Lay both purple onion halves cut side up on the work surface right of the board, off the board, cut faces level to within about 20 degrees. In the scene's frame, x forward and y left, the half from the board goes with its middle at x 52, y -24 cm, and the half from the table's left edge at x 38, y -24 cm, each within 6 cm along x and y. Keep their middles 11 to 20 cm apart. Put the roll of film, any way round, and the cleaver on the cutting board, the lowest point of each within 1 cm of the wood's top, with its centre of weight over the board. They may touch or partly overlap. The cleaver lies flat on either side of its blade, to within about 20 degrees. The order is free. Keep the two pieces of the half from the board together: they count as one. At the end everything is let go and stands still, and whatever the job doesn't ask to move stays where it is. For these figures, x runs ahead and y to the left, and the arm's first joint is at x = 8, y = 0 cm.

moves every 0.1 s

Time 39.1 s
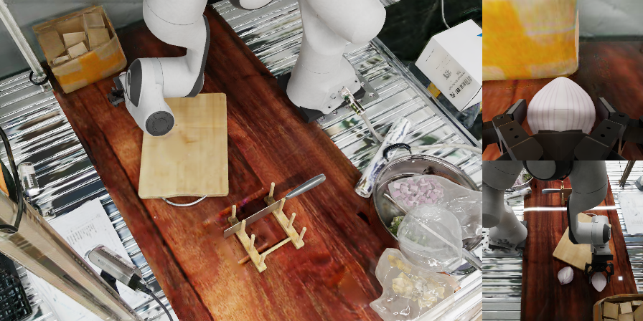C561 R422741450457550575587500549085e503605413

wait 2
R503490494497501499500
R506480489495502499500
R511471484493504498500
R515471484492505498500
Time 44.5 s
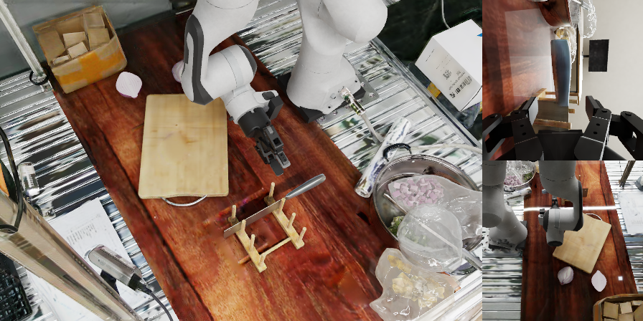C561 R533724369550521416511402481059e516591417

R500503497
R499501499
hold
hold
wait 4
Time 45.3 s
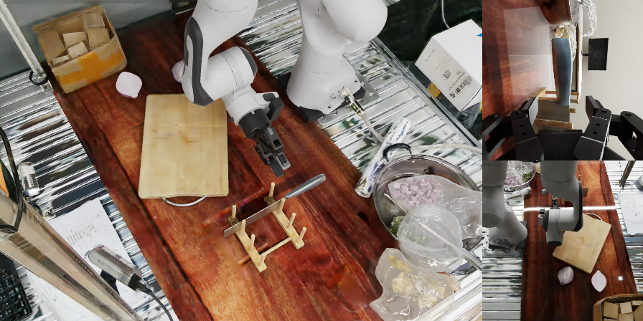C561 R533725369549521416511402482059e516592416

hold
R506502489
R511505479
R516507473
R514508475
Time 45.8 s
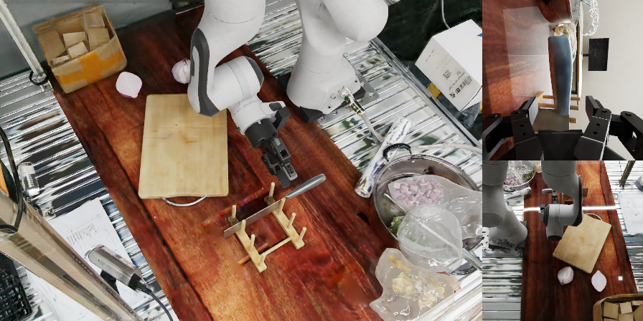C561 R538726361549521416511402482059e517593412

R509506481500500500492
R508505484500500500492
R505504491500500500460
R502502496500500500460
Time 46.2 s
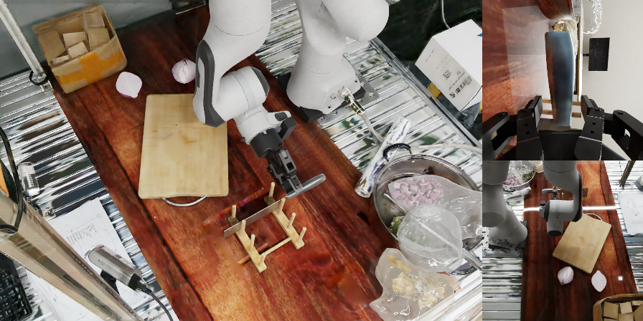C561 R540727356549521416511402482043e518594409

R499501500500500500460
R499501500500500500462
R500490501500499500472
R499480502500499500482
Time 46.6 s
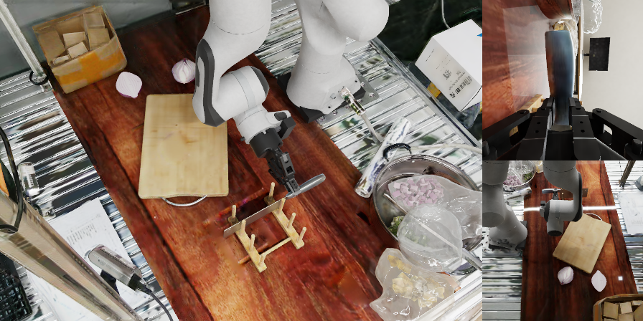C561 R540726356549521416511402482016e520592411

R498462503500500499485
R498452503499500499485
R494451501499500500485
R489455498
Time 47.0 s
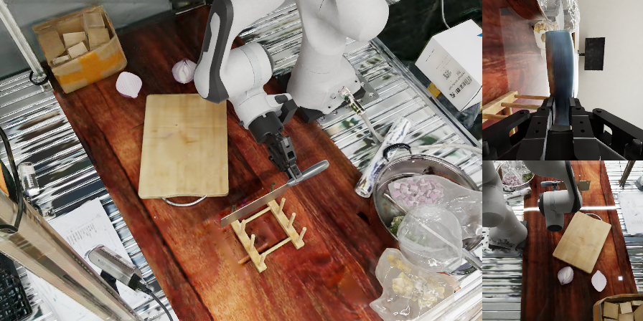C561 R538708356549521415511402482016e534580425

R488467496
R491475496
R497490499
R499496500
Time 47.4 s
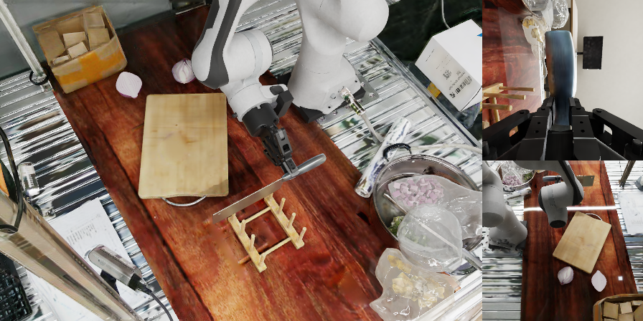C561 R535700355549521415511402482016e543576434

hold
hold
hold
hold
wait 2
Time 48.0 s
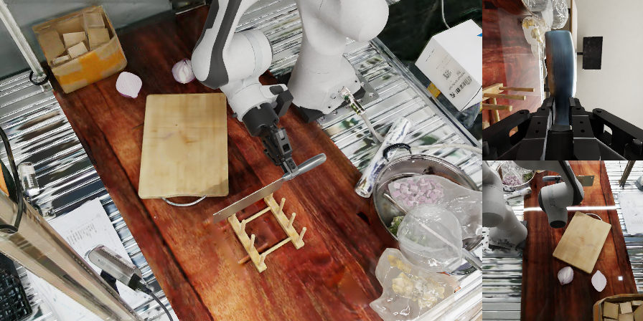C561 R535700355549521415511402482016e543576434

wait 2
R491500508502495503490
R482500516504491506490
R472500522505490508490
R474500522505490508490
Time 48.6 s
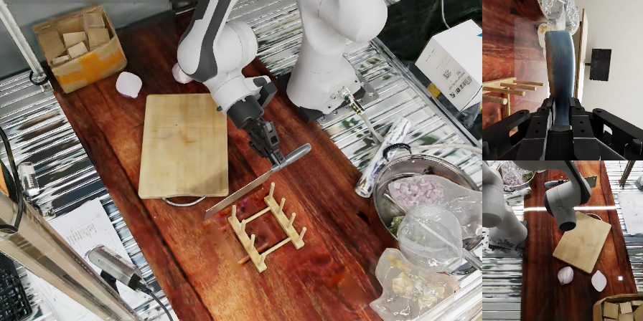C561 R527700362556529423522405480016e542576436

R477503523505488508490
R475504522505488509490
R473505522505489508490
R475506522505489508490
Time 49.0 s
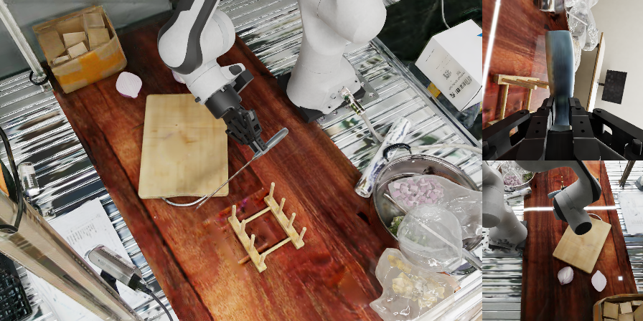C561 R517702371564542436537410478016e540577436

R475507521505489508490
R474507521504489508490
R474509521504489508490
R474510521504489508490
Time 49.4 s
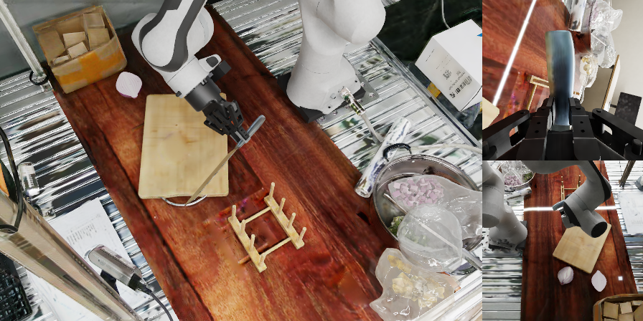C561 R506706381567554450551417479016e536578435

R475510520505489508490
R475511520505489508490
R475512520504490508490
R474513520504490508490
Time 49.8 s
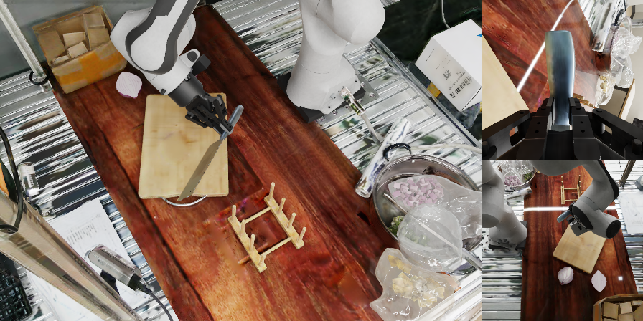C561 R496711390567565464564425483016e531580433

R474513520504490508490
R475512519504490508490
R475513518504490508490
R475513520504490508490
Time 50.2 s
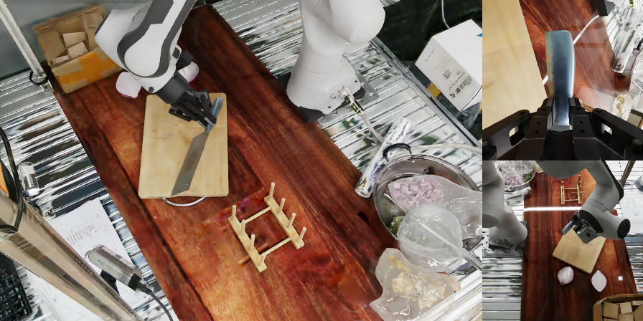C561 R486716399563574478574434489016e527582430

R475513519504489507490
R474513519504490508490
R474513518504490508490
R475513519504490509490
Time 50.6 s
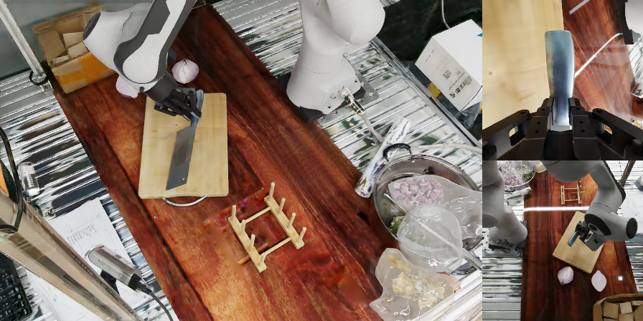C561 R475722407557582492582443497016e523584428

R477514517503491510490
R478517515503492512490
R484519512502495515490
R487520510501496518490
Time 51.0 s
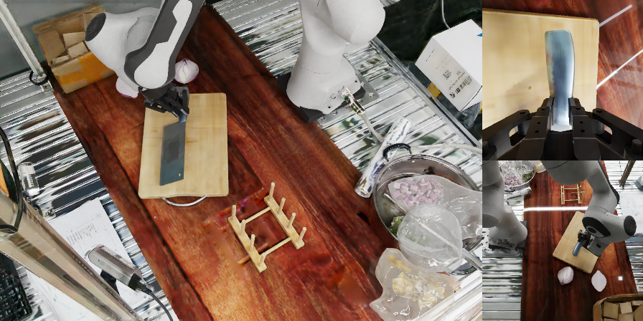C561 R467729414541591501591459503016e522585428

R492520506500498520490
R495518504499499519490
R498512500499500512490
R498510499499500510490
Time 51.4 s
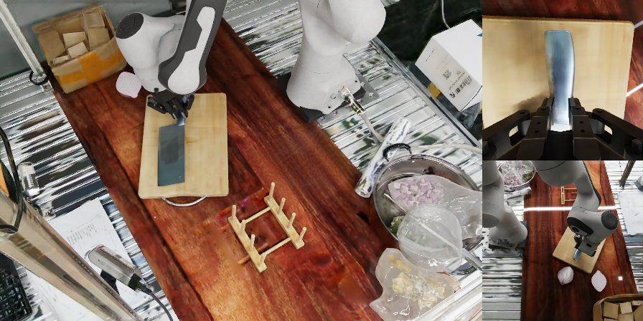C561 R465735417521598501598479504016e525583428

R495508499499500511490
R496510500499500512490
R501509500499500509490
R498507499499500507490
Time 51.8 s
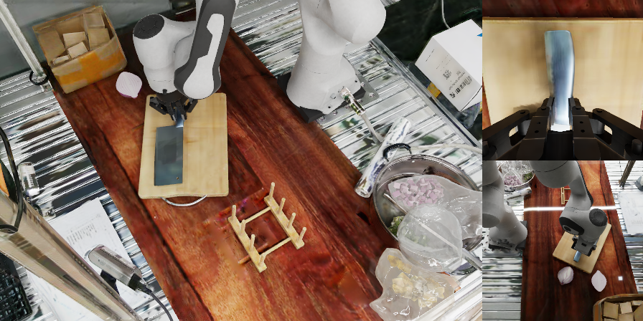C561 R464739417508600501600492505016e525583428

R497507499499500507490
R497508500499500508490
R497507500499501508490
R498505500500501506490
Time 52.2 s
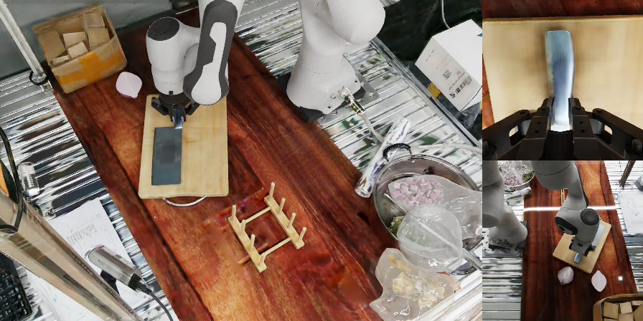C561 R463741418498600500600502504016e523584426

R499502499500500502531
R499500498500500501531
R499500498500500501531
R499500499500500501522
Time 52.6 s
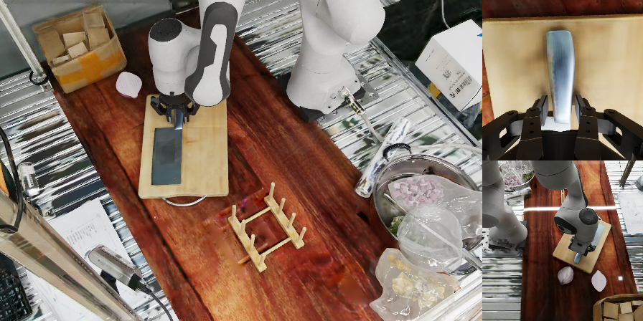C561 R462742418497600500600503505039e522585426

R500500499500500501513
hold
hold
hold
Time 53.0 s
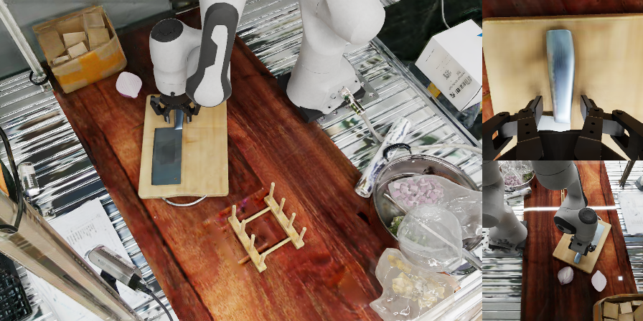C561 R462742418496600500600504505047e523584426

hold
hold
R501486499
R502472499500499500500
R513464494501495499500
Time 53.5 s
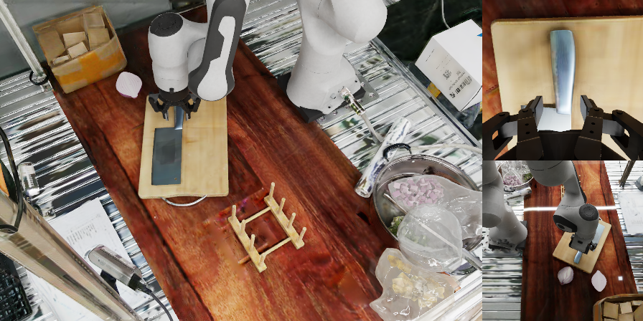C561 R463735416496600500600504506047e529582429

R522468491503491499500
R530483488505489499500
R531491486505488500500
R531496486505487500500
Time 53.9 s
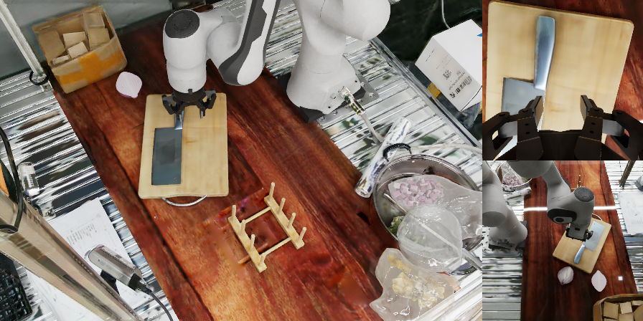C561 R474728411496600505597502524047e540576438

R531495486505487500500
R532495485505487500505
R531495485504487500505
R531495485504487500500
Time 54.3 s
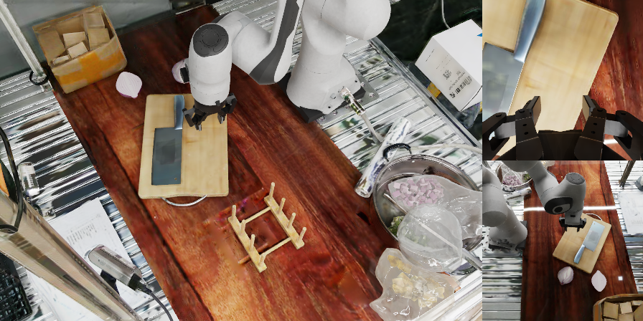C561 R487727404495599510590500543052e547575442

R531495486505487500500
R531495485505486501500
R531496485505486501500
R531496486505487500500
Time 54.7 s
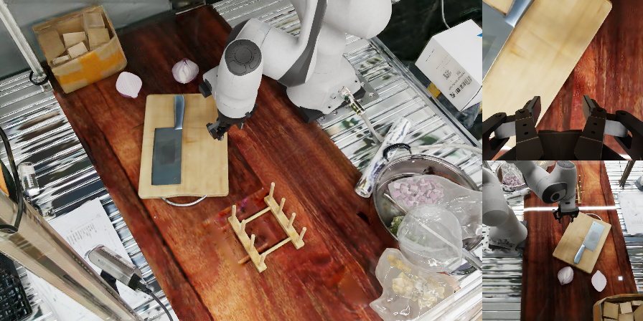C561 R500725397492599515580497561052e552574444

R530495486505487500500
R531495485505487500505
R532495485505487500505
R531495485505487500505
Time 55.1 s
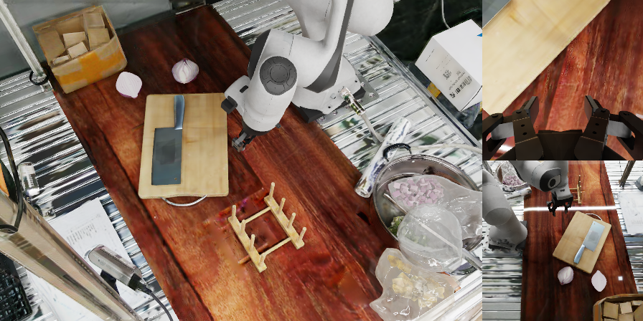C561 R514724391489597520566492575057e556574445

R530495484504487500500
R530495485504487500500
R530495484505487500500
R530495484505487500500
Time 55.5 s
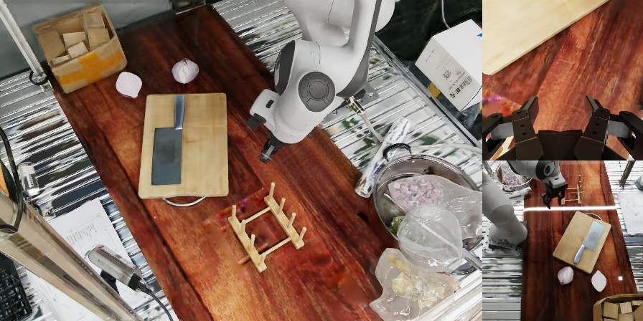C561 R526722384484596523549488586058e558574445

R530495484505487500500
R530496485505487500500
R530496485505487500500
R531496485505487500506
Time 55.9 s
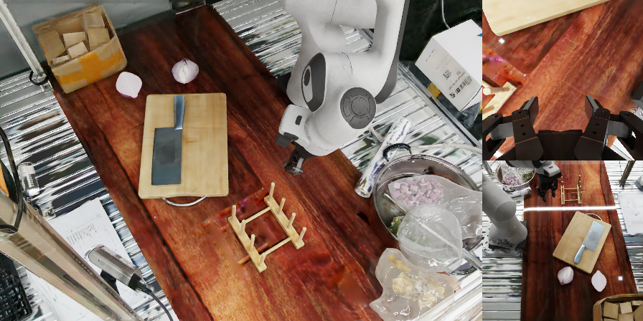C561 R539720377479594525531482593058e560574442

R532496487504486500506
R532496489504486500506
R532496490503485500500
R533496493503485501500
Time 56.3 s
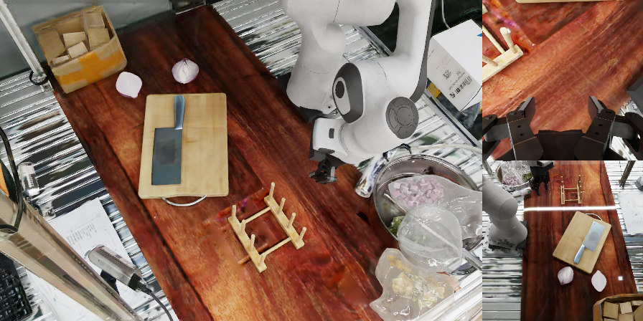C561 R553719373474593524510477597065e562574439

R534497494503485501500
R534497499503484501500
R534497499502484500500
R533498503501484500500
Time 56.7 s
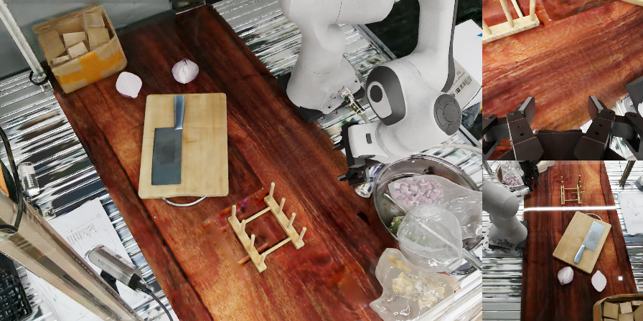C561 R568718372468593520486475596065e565575439

R533498506500484500500
R532498509499484500500
R532498511498484500500
R530499515498484500500
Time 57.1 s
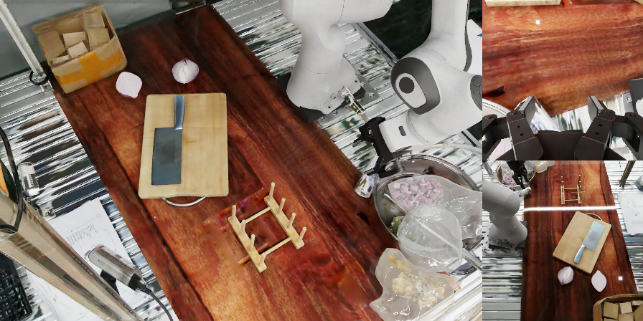C561 R582718375464593510463476590065e567575443

R530500516498485499500
R528500518497485499500
R528500518497485499500
R527500520497485500500
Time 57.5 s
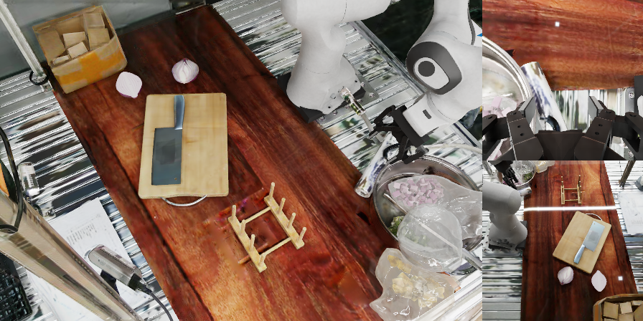C561 R595718383464593499443480580065e567575450

R528500520497486499500
R527500519496486499500
R527500519496485499500
R526501521497486500500
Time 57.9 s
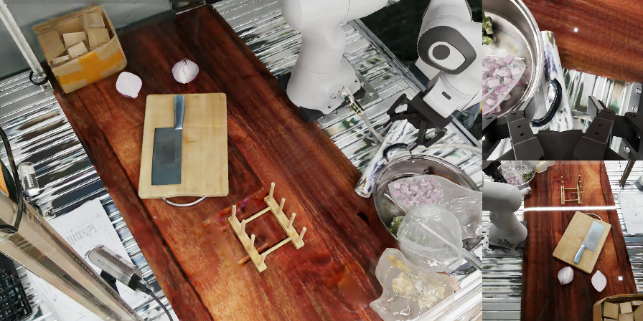C561 R607719391467594487427484566065e567575455

R525502520497488500500
R514502512498493500500
R510503511499496500500
R508504512500497500500
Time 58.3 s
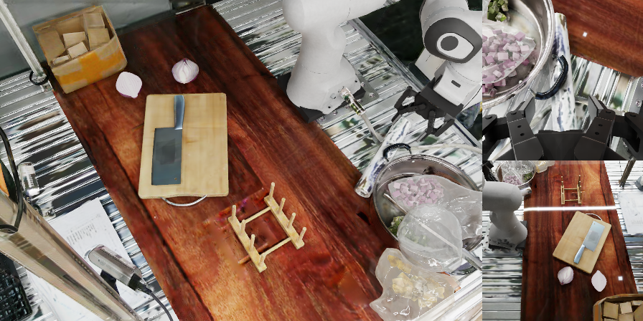C561 R614720397469593481420485559065e567576457

R511504515499496500500
R508502512499497500500
R505503508
R503503507e500499494
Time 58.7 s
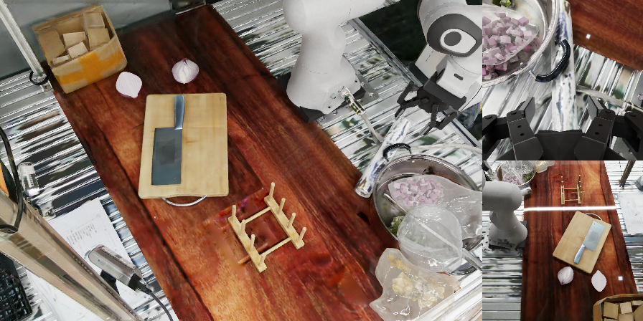C561 R617721402470593480418486556065e568576457

R502503507
R502502505
R501502505
R502502506
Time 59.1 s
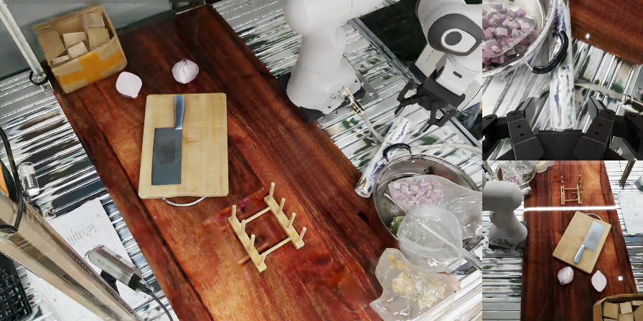C561 R618722405470593480418486556065e568575455

R502502505
R501501502
hold
hold
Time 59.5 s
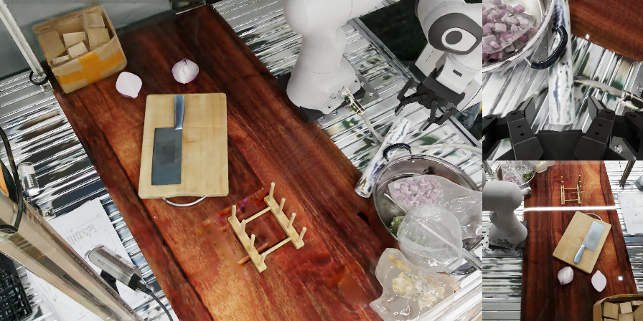C561 R618723406470593480418486556065e568575455

hold
R497510496
R494521495
R492529494500499500500
R492529494
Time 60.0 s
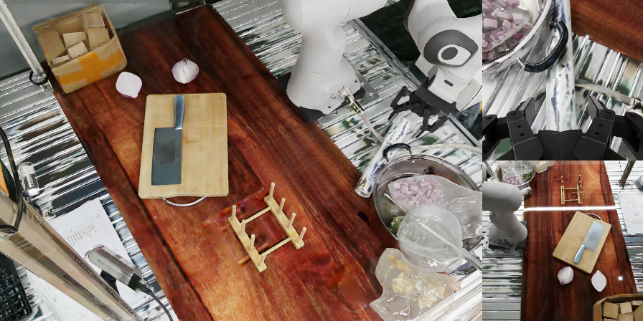C561 R616731404470593480418486555065e574576443

R494523493
R496520495
R496517495
R495515495
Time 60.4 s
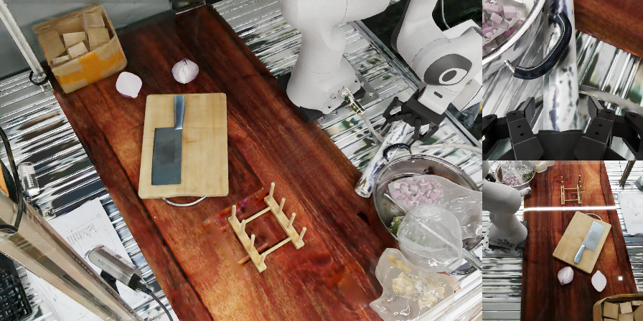C561 R613739403470593479418486555065e578579426

R497509497499500500460
R500503498500500500460
R501498499499500500460
R500499500500500500460
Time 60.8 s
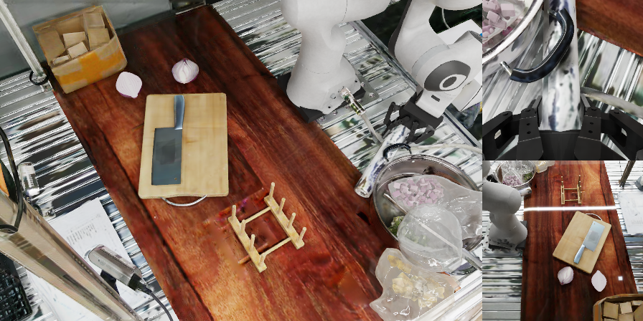C561 R613741402470593479418486555043e579580422

R493492504502500503460
R488486508503500505460
R482477507505500509460
R480475505506499511490
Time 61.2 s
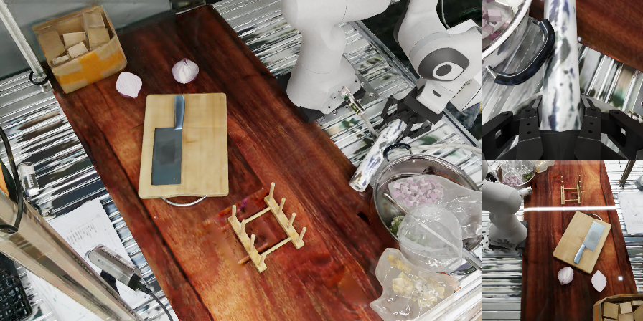C561 R608735404462591484419476554042e576577435

R480468495507500510490
R482461486505500507490
R485464485502500503490
R488472488
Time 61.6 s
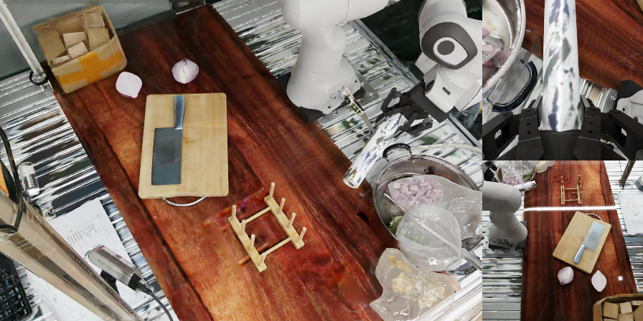C561 R601721399455588489422467553042e570576456

R494488496
R497496499
hold
hold
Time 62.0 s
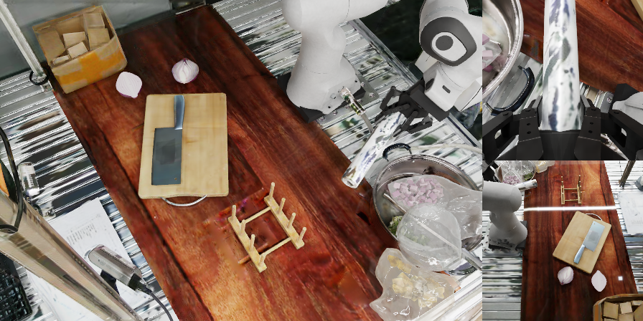C561 R600719399455589489422466552042e567576460

hold
hold
R495494491500503501490
R488489481499506501490
R479486474499510502490
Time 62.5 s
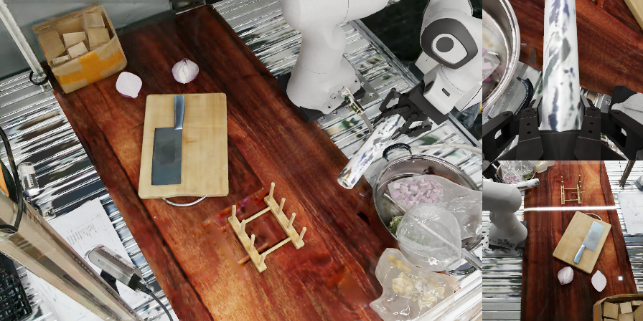C561 R597716394454588492426466558042e567576460

R475488475498511502490
R471494481498515503490
R470496483497517503490
R468500488497518503490
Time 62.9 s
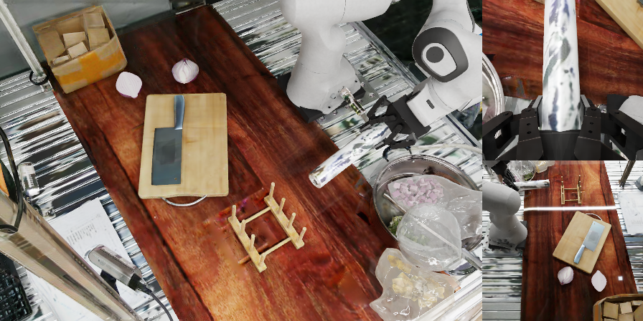C561 R586714388450587499440466572042e568576458

R470503490497519503490
R469504493497519503490
R469505493497519503490
R469503494497518503490
